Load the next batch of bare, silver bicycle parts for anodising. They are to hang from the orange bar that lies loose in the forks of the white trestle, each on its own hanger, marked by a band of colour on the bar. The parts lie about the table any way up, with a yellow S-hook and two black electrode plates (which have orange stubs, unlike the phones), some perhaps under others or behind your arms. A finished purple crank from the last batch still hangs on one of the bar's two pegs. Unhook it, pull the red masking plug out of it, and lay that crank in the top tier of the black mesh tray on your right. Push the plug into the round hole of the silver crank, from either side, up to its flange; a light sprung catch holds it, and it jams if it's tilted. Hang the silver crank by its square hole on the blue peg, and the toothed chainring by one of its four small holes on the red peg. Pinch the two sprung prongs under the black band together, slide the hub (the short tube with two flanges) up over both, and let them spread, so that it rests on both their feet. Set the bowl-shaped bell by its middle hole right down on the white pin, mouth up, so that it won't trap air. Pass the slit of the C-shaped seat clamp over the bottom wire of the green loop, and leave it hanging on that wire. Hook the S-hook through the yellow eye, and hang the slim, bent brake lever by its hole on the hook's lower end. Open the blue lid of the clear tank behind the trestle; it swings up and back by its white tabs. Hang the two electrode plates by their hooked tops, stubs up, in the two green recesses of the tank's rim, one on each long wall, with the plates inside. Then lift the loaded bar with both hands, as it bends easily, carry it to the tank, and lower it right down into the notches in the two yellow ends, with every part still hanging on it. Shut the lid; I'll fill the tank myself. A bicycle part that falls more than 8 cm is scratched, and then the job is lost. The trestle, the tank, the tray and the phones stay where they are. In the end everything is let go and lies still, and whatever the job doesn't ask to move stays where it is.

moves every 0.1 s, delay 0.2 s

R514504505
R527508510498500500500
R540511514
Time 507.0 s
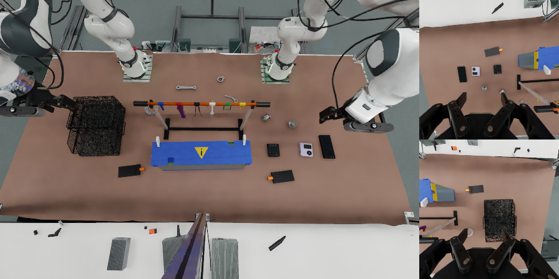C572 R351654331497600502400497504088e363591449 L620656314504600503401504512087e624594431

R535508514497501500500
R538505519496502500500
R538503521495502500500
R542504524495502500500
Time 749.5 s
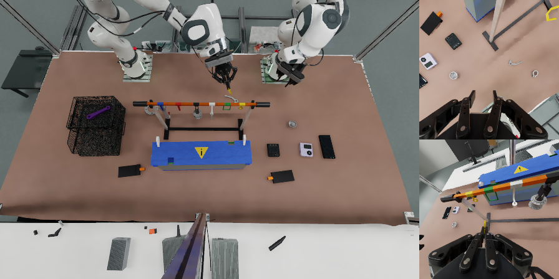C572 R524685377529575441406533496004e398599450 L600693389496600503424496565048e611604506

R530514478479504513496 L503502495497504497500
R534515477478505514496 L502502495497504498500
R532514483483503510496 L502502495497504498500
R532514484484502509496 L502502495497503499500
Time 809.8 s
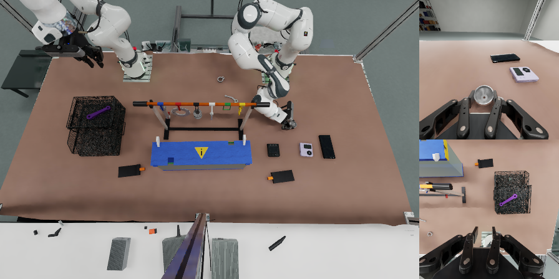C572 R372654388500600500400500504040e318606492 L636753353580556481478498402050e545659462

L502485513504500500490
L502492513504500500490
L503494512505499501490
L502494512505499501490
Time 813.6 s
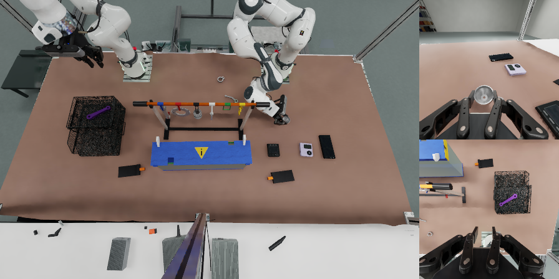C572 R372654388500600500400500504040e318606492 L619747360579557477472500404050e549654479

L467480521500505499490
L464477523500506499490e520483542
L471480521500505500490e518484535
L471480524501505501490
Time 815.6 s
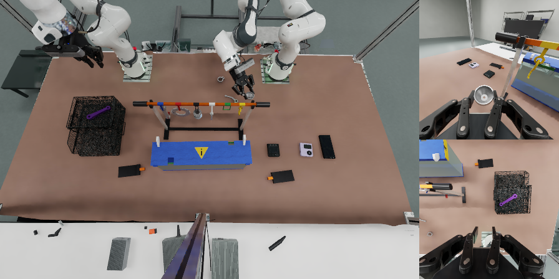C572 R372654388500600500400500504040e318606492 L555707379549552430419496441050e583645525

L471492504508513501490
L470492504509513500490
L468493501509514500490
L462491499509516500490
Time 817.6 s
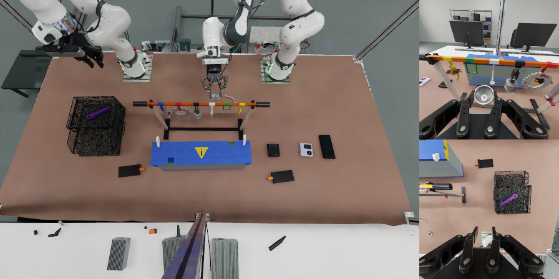C572 R372654388500600500400500504040e318606492 L505692369504552415400500495050e576634513

L490503497507505500490
L490502497506504500490
L491502496506504500490
L493502497506504501490
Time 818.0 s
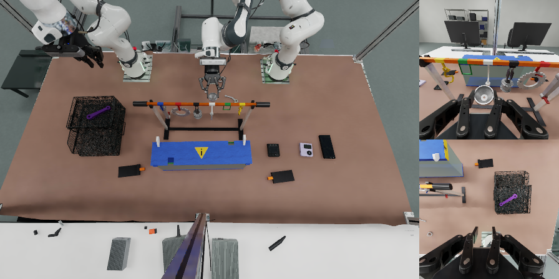C572 R372654388500600500400500504040e318606492 L502692368501552415400500499050e575634512

L495502498506503501490
L498503499507502501490
L499503500507502500490
L500503500507502500490
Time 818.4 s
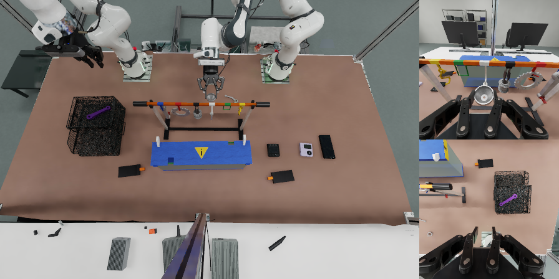C572 R372654388500600500400500504040e318606492 L500692367500552415400500500050e574633511

L500503500507502500490
L500503500506501501490
L500502501505501501490
L499501502504501501490
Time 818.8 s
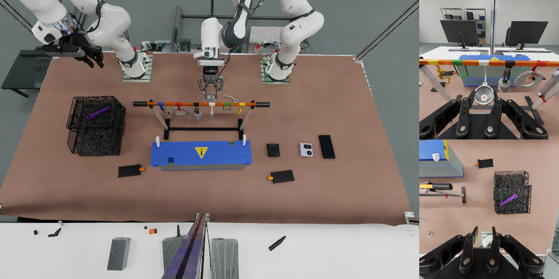C572 R372654388500600500400500504040e318606492 L500692367499554416400501501050e574631509

L499500502
hold
hold
L501498499
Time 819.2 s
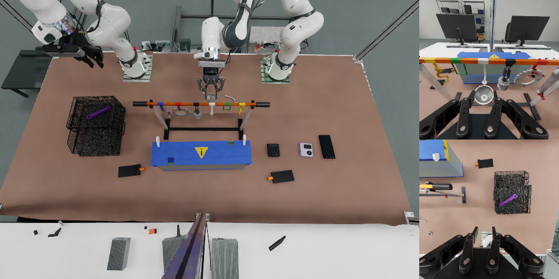C572 R372654388500600500400500504040e318606492 L500693367498558419400500503050e575627507

L501498499
L501498499
L502497489
L503496478
L503495468
L503495464
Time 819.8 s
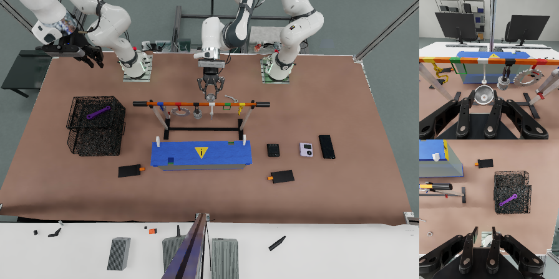C572 R372654388500600500400500504040e318606492 L500693366498558419400500503050e574627505

L500498472
L498501478501500501490
L496503484
L496504487
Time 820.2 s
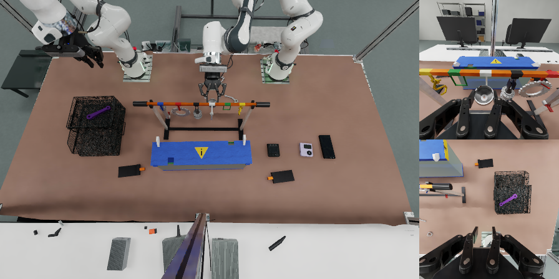C572 R372654388500600500400500504040e318606492 L502690356499556417400500502050e571627501

L496505489
L496505491503501501490
L496508493503501501490
L495510494503501501490
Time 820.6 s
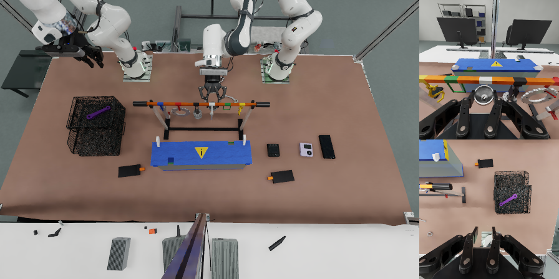C572 R372654388500600500400500504040e318606492 L502689352499556417400500502050e568627498

L495512495503501501490
L496512495503501501490
L496510497
L496508498
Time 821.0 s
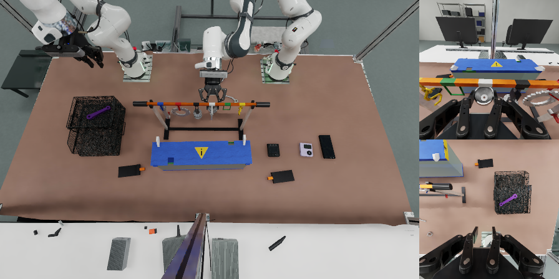C572 R372654388500600500400500504040e318606492 L502691350498556417400500502050e567627496

L496506500
L496506501
L496506502
L496506502
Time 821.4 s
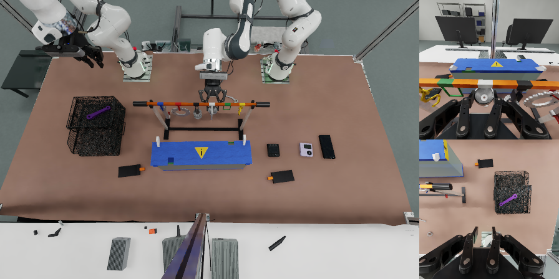C572 R372654388500600500400500504040e318606492 L501692349498556417400500502050e567626495

L497505501
L498503500
hold
hold
hold
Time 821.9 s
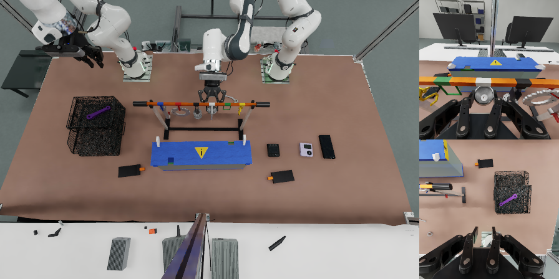C572 R372654388500600500400500504040e318606492 L501693349497558419400499503050e567625494

L500503501
L500505501
L500504500
L501503499
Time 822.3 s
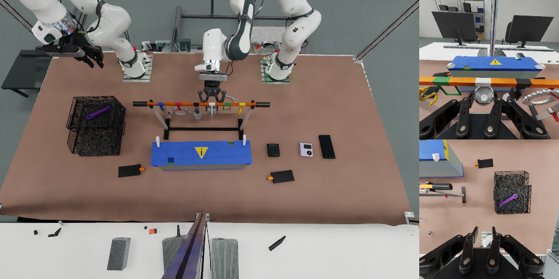C572 R372654388500600500400500504040e318606492 L500693350497559419400499503050e567625493

L502501498
L502500498
L502499499
L502499499
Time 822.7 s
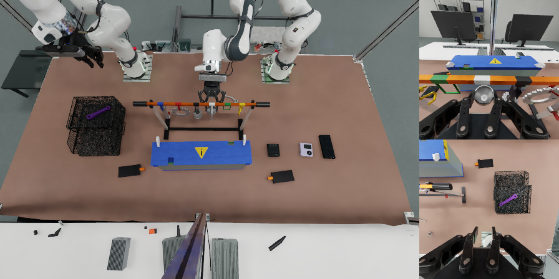C572 R372654388500600500400500504040e318606492 L501694349497559419400499503050e567625493

hold
hold
hold
hold
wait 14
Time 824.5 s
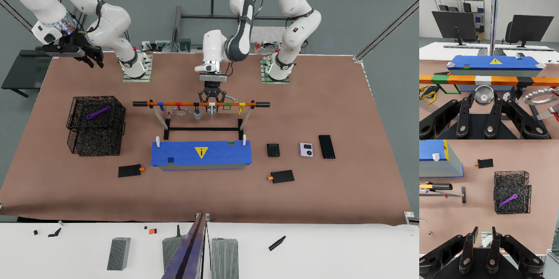C572 R372654388500600500400500504040e318606492 L501694349497558419400499503050e567625494

hold
hold
hold
L499500502
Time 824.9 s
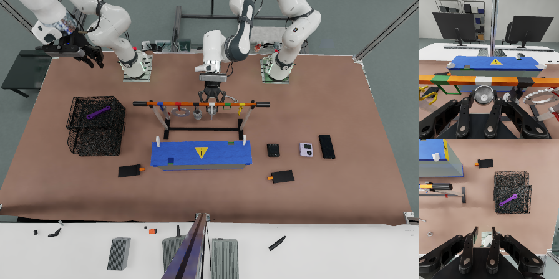C572 R372654388500600500400500504040e318606492 L501694349497558418400499502050e566626494

L499501502
L499501502
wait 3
L501503500
L501505500
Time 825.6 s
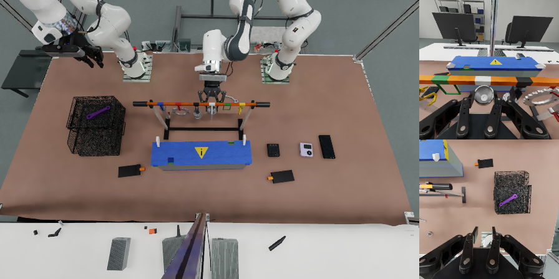C572 R372654388500600500400500504040e318606492 L501694349497558418400499502050e566626494

L501505500
L500505500
L500505500
L500505500
L500505500
L499505501
L499505501
L499504501
L499504501
L499504501
L499504501
L499504501
L499504501
L499504501
L499504501
L499504501
L499504501
L499504501
L499504501
L499504501
L499504501
L499504501
L499504501
L499504501
L499504501
L499504501
L499504501
L499504501
L499504501
L500504501
L499504501
L499504501
L499504501
L499504501
L499504501
L500498500
L500492499
L500494499
L500495499
L500495499
L500495500
L500495499
L500495499
L500495500
L500495500
L500495500
L500496500
L499496500
L499497500
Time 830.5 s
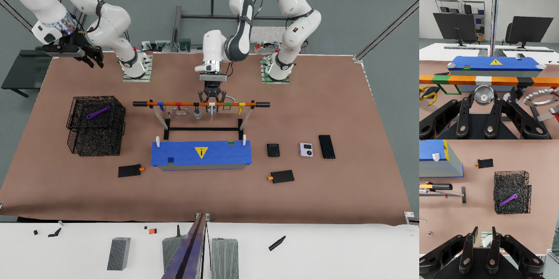C572 R372654388500600500400500504040e318606492 L501694349498557418400499502050e566626494

L499498501
hold
hold
hold
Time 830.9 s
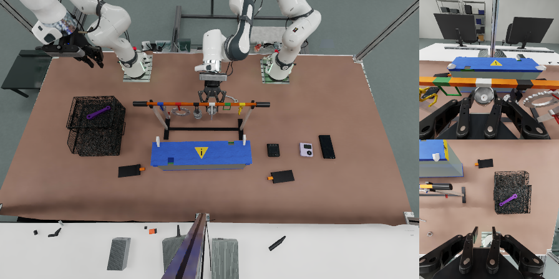C572 R372654388500600500400500504040e318606492 L501693349498557418400499502050e566626494

hold
L500503501
L500505501
L500505501
L500505500
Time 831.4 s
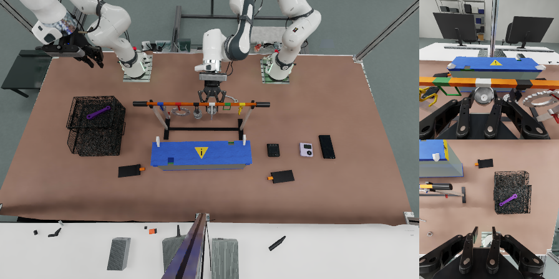C572 R372654388500600500400500504040e318606492 L501693349497558419400499502050e567626494

L500505500
L500505500
L500505500
L500505500
L501505500
L501503499
L502502498
L502501498
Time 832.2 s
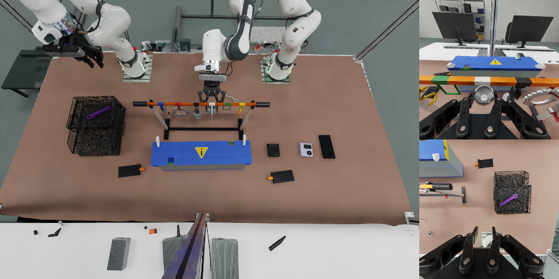C572 R372654388500600500400500504040e318606492 L500694350497558419400499503050e567626494

L501501498
hold
hold
hold
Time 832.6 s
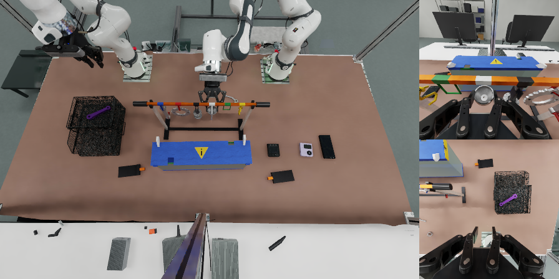C572 R372654388500600500400500504040e318606492 L501694349498558419400499502050e567626494

L499502499
L499504499
L500503499
L500502499
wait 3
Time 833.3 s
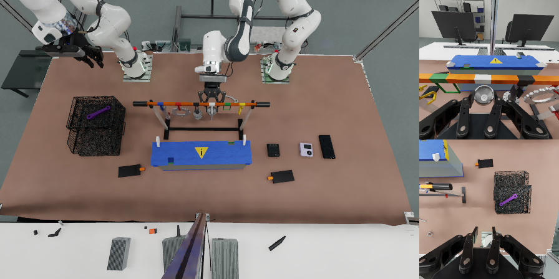C572 R372654388500600500400500504040e318606492 L501695349497559419400499503050e566626493

L500502499
L500504499
L500504499
L500502499
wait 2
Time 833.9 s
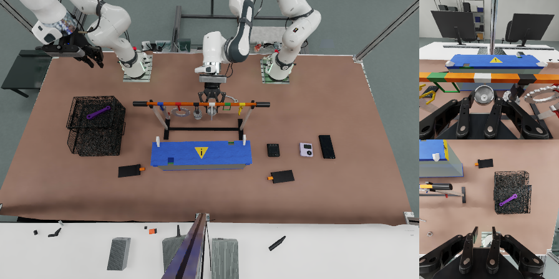C572 R372654388500600500400500504040e318606492 L501696349497559419400500503050e566626493

hold
L500502500
L500505500
L500504500
L500503499
hold
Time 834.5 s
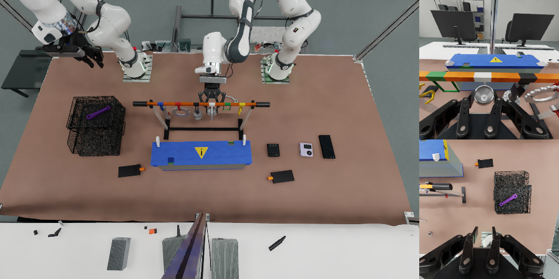C572 R372654388500600500400500504040e318606492 L501697349497559419400499503050e566626493

hold
hold
L500503499
L500505499
L500505499
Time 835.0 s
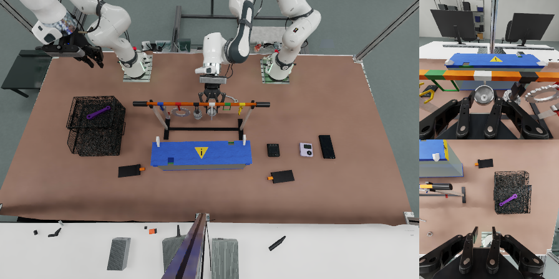C572 R372654388500600500400500504040e318606492 L501698349497559419400499503050e566626493

L501503499
L501503499
L501503500
L501503500
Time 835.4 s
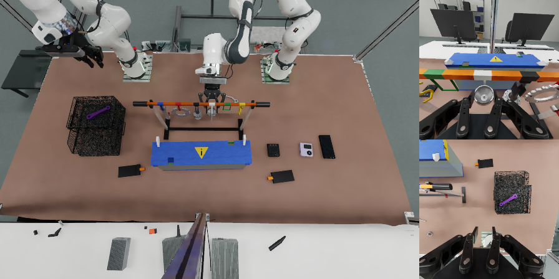C572 R372654388500600500400500504040e318606492 L501698349497559419400498503050e565626493

L501503500
L501503500
L501503500
L501503500
L501503500
L501503501
L501503501
L501503502
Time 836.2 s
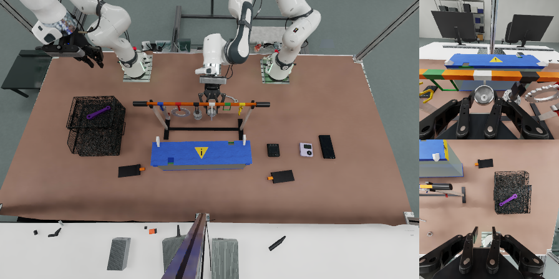C572 R372654388500600500400500504040e318606492 L501698349497557418400499503050e565628493

L501503502
L501503502501499500516
L501503502501499500516
L501503502501499499516
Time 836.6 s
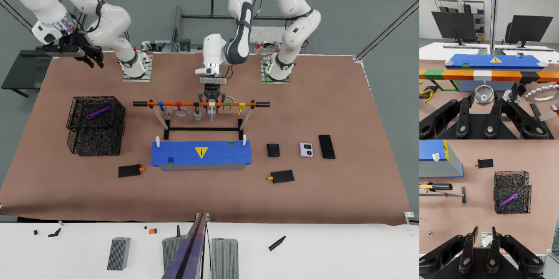C572 R372654388500600500400500504040e318606492 L501698349497557418400499503050e565628493

L501502502501500499511
L500496499
L499492497
L499491497
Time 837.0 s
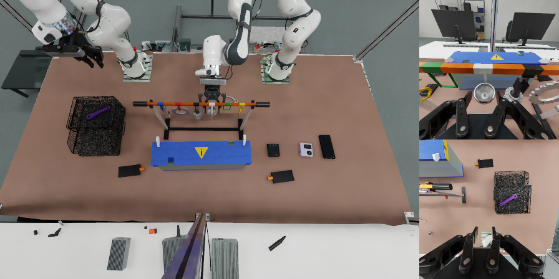C572 R372654388500600500400500504040e318606492 L501701350498558419400500502066e564628493

L499492498
L498493499
L497496501
L497498502
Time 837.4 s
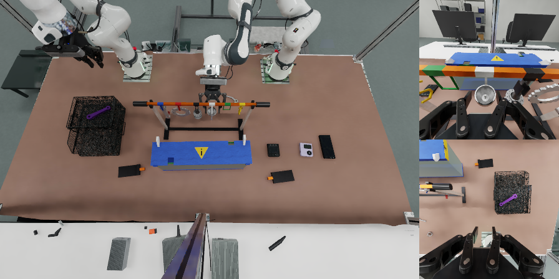C572 R372654388500600500400500504040e318606492 L501699349498558418400499502066e564628493

L499494510
L500488519
L501477534
L502470547
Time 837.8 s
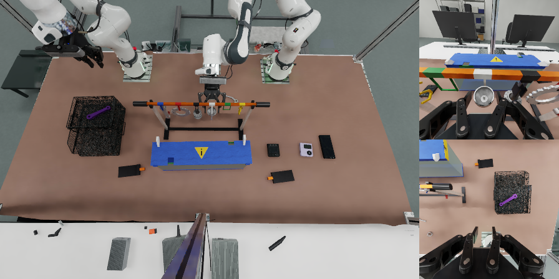C572 R372654388500600500400500504040e318606492 L500698350498557418400499502066e566628495

L505478539
L508489526
L510501510
L511506500
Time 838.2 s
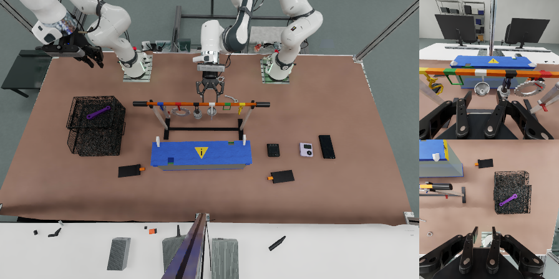C572 R372654388500600500400500504040e318606492 L498689361497557418400498503066e571626502

L510507497
L508505497
L506504498
L502502499
